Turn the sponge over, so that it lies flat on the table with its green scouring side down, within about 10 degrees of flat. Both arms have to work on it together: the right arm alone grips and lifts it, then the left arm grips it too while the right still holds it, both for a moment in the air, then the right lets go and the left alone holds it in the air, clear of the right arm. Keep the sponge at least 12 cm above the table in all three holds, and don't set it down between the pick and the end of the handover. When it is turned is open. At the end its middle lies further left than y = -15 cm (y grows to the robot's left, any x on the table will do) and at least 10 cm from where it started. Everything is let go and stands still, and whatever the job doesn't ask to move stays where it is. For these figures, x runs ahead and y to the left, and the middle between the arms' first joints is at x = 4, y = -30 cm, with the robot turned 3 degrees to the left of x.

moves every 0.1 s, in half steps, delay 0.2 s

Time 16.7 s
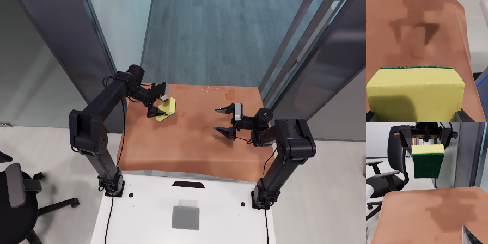C561 R536692362401502515516503599083 L486690371572569494496496400060

L468538508499496542500
L472542508499496544500
L472544508499496544500
L474550508499494542500
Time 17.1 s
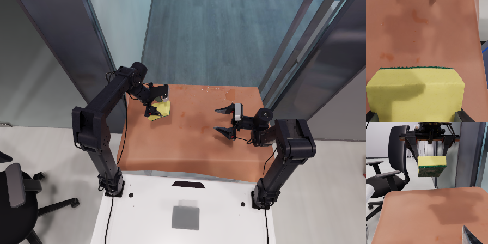C561 R536692362401502515515503599083 L479697373550586496499496400060

L476554507499494542500
L480560507499494544500
L481564509501494544500
L483568509503494542500
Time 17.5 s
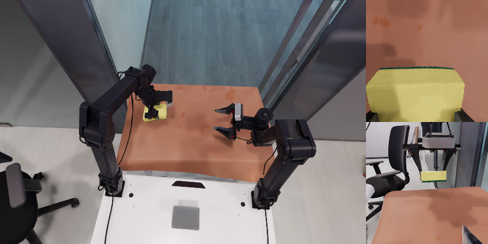C561 R536692362401502515515503599083 L474708375524597497502496400060

L485572509503494542500
L488574505500494528500
L492568502499496512500
L494558502
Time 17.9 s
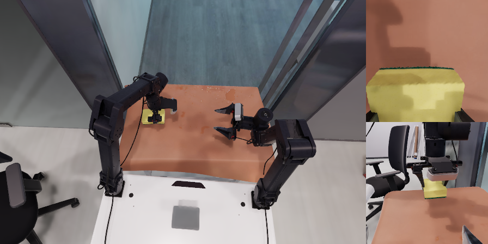C561 R536692362401502515515503599083 L472721376499600498503498400060

L496546504
L498530502
L500526500
L500524498
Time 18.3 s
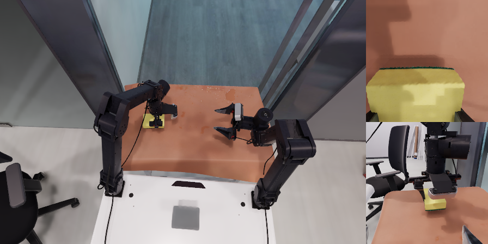C561 R536692362401502515515503599083 L471730377498600498505498400060

L498524496
L498520496
L498518498
L498518498
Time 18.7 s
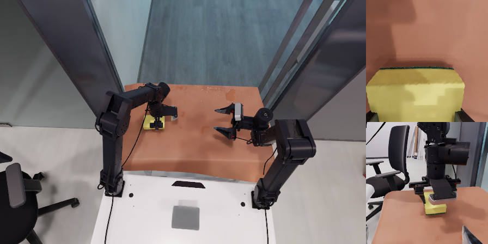C561 R536692362401502515515503599083 L471734377498600499505499400060

L498518496
L498516496
L498510496
L498506496
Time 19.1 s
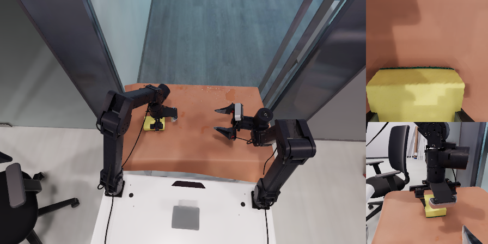C561 R536692362401502515515503599083 L471737377498600499505499400060

L498504496
L498504496
L498502496
L498502496
L498502496
L498502496
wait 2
L498500498500500500525
L500500498500500500525
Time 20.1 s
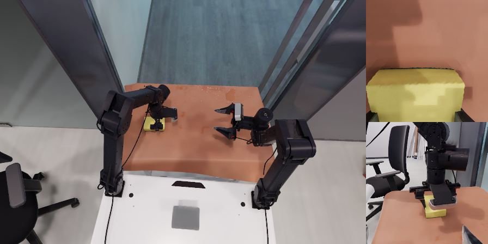C561 R536692362401502515515503599083 L471737377498600498505499400060

L502498500500500500515
L502498504
L502498504
L502498504
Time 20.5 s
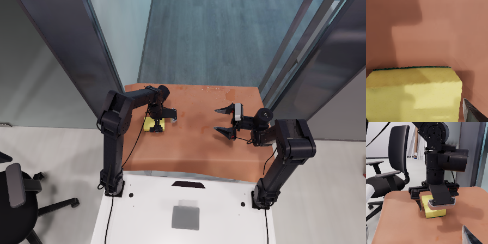C561 R536692362401502515515503599083 L471738376498600497505497400084

L502498504
L502474502
L502450502
L500418498
L498398498
L498408494
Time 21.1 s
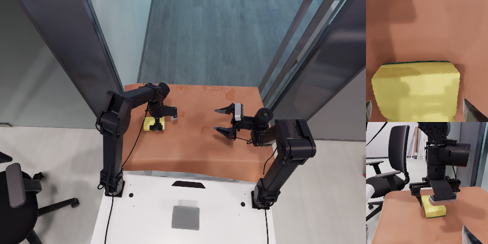C561 R536692362401502515515503599083 L471730377498600498505498400084

L498426492
L497460490
L498484492
L500496496
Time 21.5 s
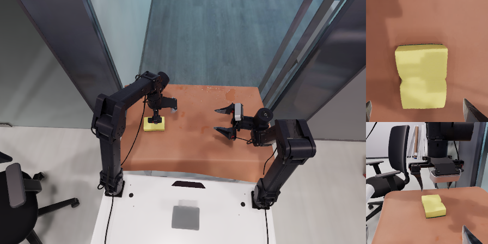C561 R536692362401502515515503599083 L471716378498600498505498400084

L500496498
L500496498
L500496498
hold
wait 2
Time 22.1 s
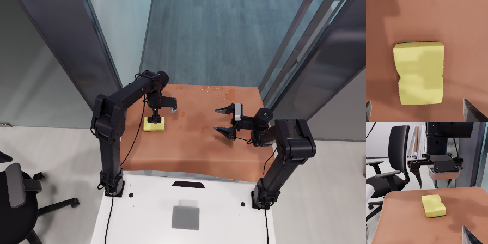C561 R536692362401502515515503599083 L471715377498600498505498400084

hold
hold
hold
hold
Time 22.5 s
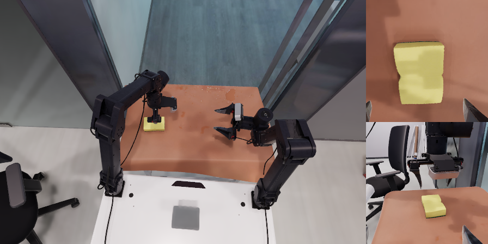C561 R536692362401502515515503599083 L471715377498600498505498400084

hold
hold
hold
hold
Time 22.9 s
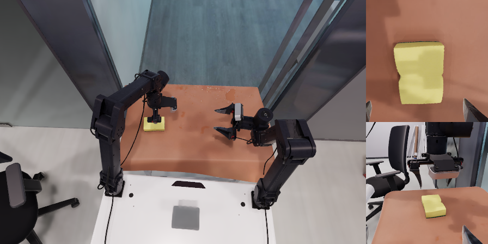C561 R536692362401502515515503599083 L471715377498600498505498400084

hold
hold
hold
hold
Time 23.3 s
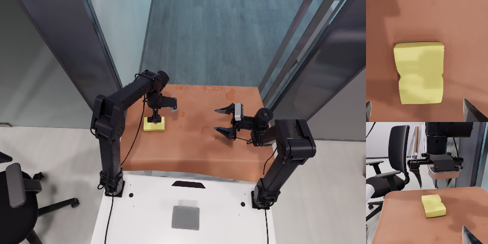C561 R536692362401502515515503599083 L471715377498600498505498400084

done
